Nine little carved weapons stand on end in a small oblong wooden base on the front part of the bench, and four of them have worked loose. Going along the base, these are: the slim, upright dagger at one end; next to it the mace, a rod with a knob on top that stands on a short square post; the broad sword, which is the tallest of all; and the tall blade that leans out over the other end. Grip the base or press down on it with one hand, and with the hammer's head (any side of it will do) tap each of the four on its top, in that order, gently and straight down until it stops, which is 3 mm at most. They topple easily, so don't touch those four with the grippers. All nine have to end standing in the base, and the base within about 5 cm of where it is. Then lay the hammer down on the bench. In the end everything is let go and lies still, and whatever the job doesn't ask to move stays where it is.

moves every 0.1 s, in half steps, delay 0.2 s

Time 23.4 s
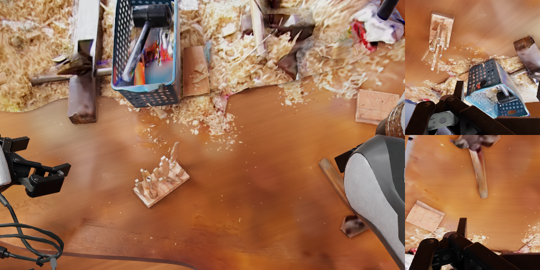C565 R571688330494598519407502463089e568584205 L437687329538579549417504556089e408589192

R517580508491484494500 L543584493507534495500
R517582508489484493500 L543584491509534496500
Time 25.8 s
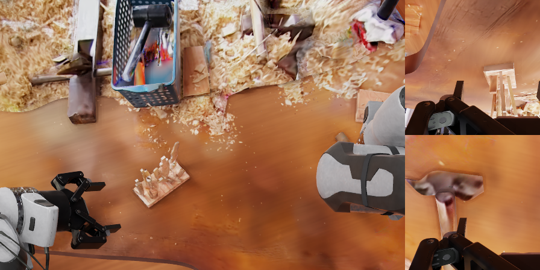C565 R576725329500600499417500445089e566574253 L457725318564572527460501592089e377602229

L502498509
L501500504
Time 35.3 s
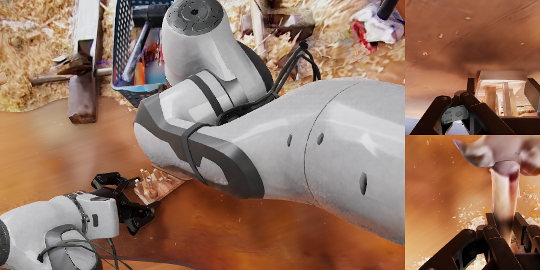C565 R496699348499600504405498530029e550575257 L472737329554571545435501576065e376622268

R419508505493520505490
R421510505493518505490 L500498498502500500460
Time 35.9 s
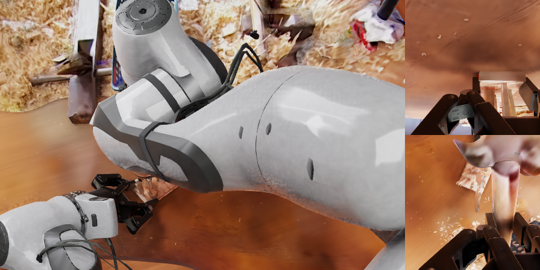C565 R480699348498600504410496544029e545577263 L472737329554571546435501576053e376622267

R459526501495508503490 L500500500502500500460
R467530503495506503490
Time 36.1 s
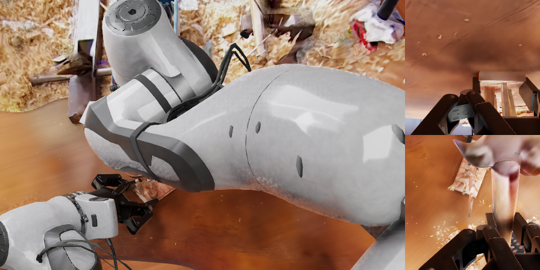C565 R477700348497600504411496546029e543577264 L472737329554571546435501576053e376622267

R472532506497504503490
R476534507 L500502502
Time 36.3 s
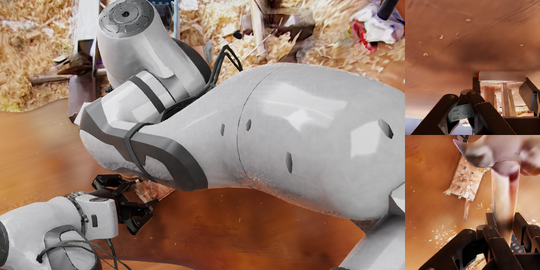C565 R475701348498600503412496548029e542578265 L472737329554571545435501576053e376622267

R476532507
R476528507
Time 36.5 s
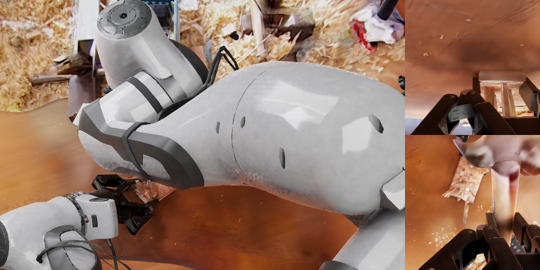C565 R475703348498600503413497548029e541578266 L472737329554571545435501576053e376622267

R476528507
R476528507
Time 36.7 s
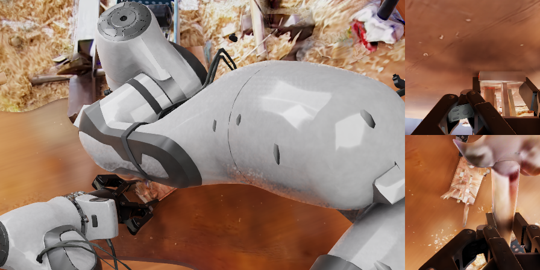C565 R475704348498600502413497549029e541579267 L472737329554571545435501576053e376622267

R476528507
R478524505
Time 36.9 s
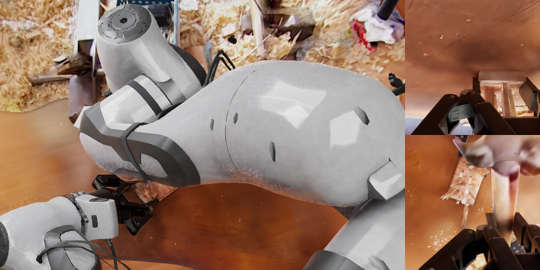C565 R475705348498600502413497549029e540579268 L472737329554571545435501576053e376622267

R478518505
R480514506
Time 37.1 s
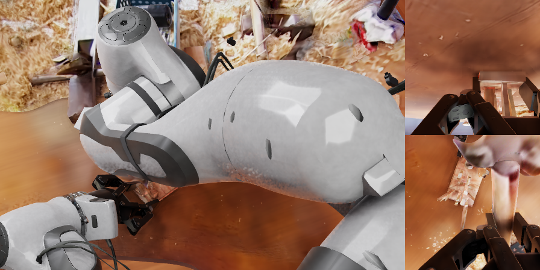C565 R474707348498600502413497549029e540579269 L472737329554571546435500576053e376622267

R480512506
R480510506
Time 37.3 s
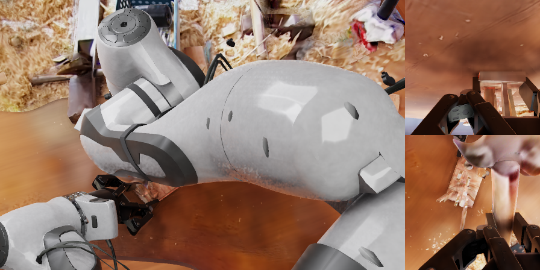C565 R474708348498600502413497549029e540580269 L472737329554571546435500576053e376622267

R480510506
R483510504
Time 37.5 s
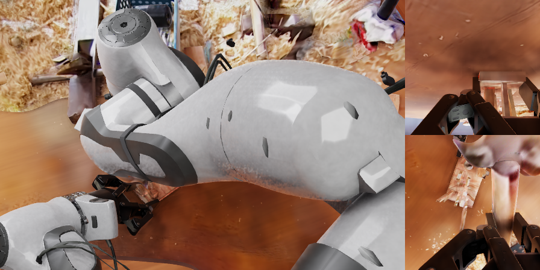C565 R474708348498600502413497549029e539580269 L472737329554571546435500576053e376622267

R487508503
R491504502
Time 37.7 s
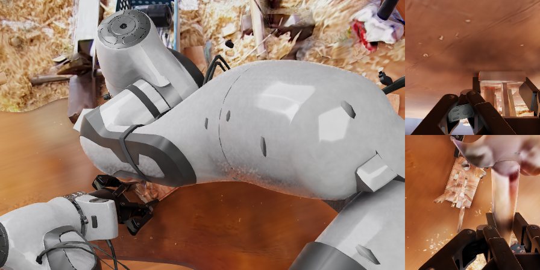C565 R473708348497600503413496549029e539580270 L472737329554571546435500576053e376622267

R496500501
hold
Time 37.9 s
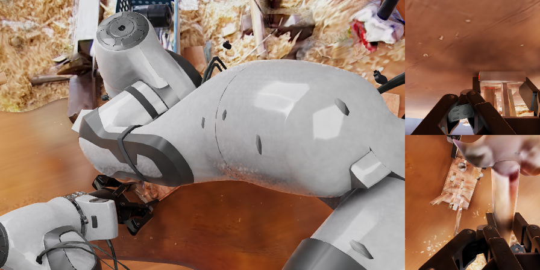C565 R472709349497600503413496549029e539580270 L472737329554571546435500576053e376622267

hold
hold
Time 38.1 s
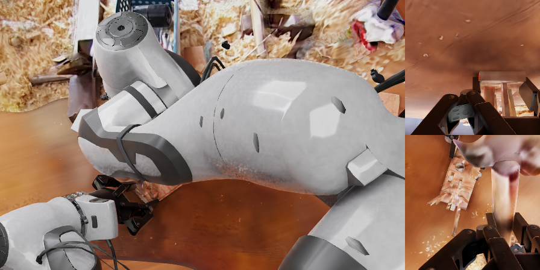C565 R472709349497600503413496549029e538580271 L472737329554571546435500576053e376622267

hold
R503498497
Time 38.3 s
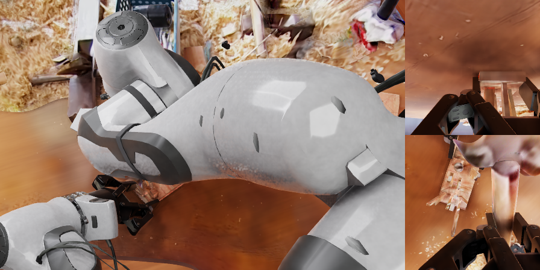C565 R471709349496600503413495549029e538580271 L472737329554571546435500576053e376622267

R503498497
R502498498
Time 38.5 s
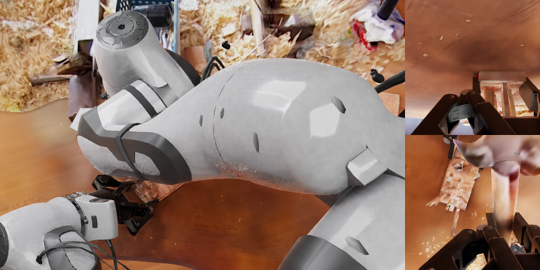C565 R471709349496600502413495550029e538580271 L472737329554571546435500576053e376622267

R502498498
R502498498
R507508495500502500490
R510516494
R510522494
R507528495
R507530497
R504532501
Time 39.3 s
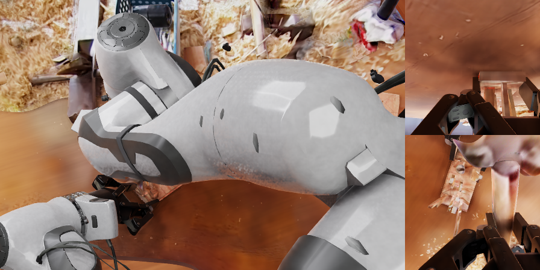C565 R472710348496600502413496550029e538581271 L472737329554571546435501576053e376622267

R504532501
R503532503
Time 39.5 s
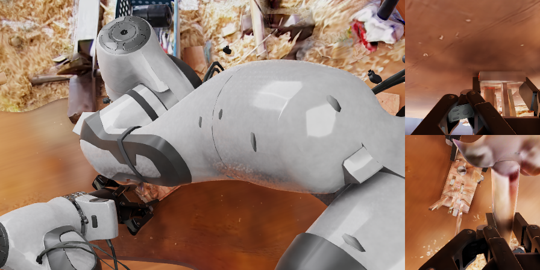C565 R472712348496600502413496550029e538581271 L472737329554571546435501576053e376622267

R503526503
R503518503
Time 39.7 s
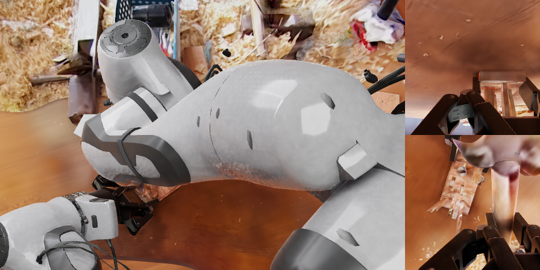C565 R472713348496600502413496550029e537581272 L472737329554571546435501576053e376622267

R506514501
R506514501
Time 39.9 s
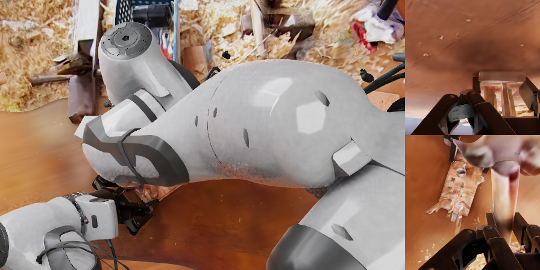C565 R472714348496600502413496550029e537582273 L472737329554571546435501576053e376623267

R506490501
R506466501
R516460503500498500490
R528456504500494500490
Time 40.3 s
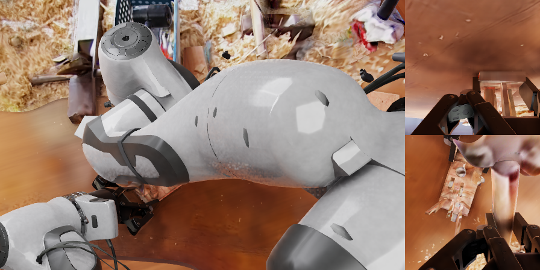C565 R472714348496600502413495550029e537582273 L472737329554571546435501576053e376623267

R538470502498490500490
R545486500498488498490
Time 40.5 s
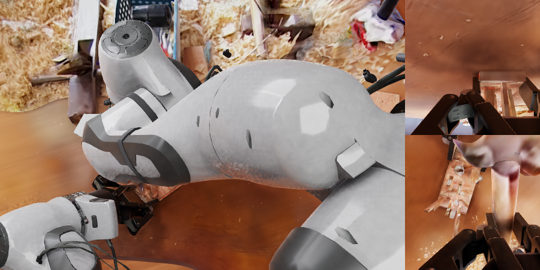C565 R472713349495600503413494550029e538581272 L472737329554571546435501576053e376623267

R538504494497490497490
R529516490497492497490
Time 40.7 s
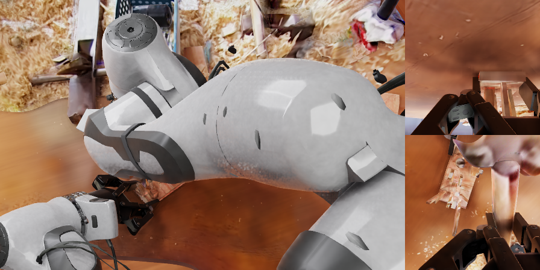C565 R473711350495600504413494548029e539581271 L472737329554571546435501576053e376623267

R519520490498494498490
R512524492
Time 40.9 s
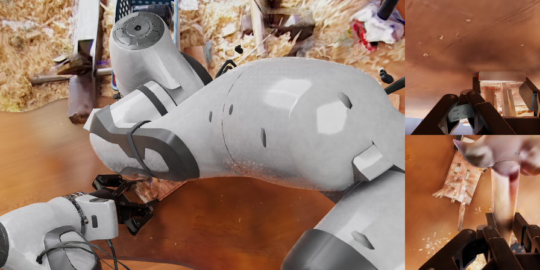C565 R475711350495600503412494547029e539580271 L472737329554571546435501576053e376623267

R507526497
R504528499
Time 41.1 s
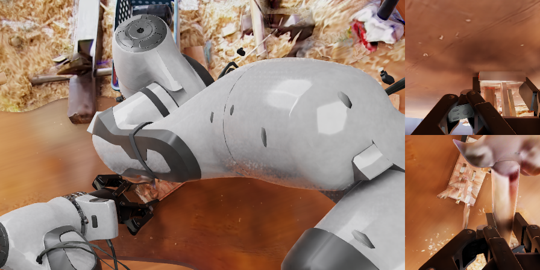C565 R477712349496600502411495546029e539580271 L472737329554571546435501576053e376623267

R504522501
R504516501
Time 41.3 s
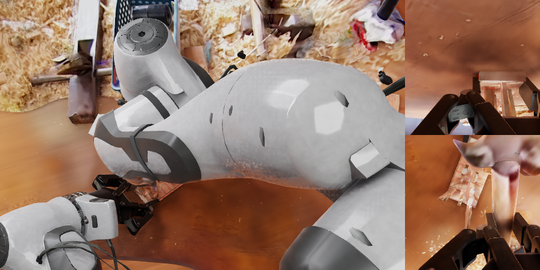C565 R477714349496600502411495546029e539581272 L472737329554571546435501576053e376623267

R504486501
R504456501
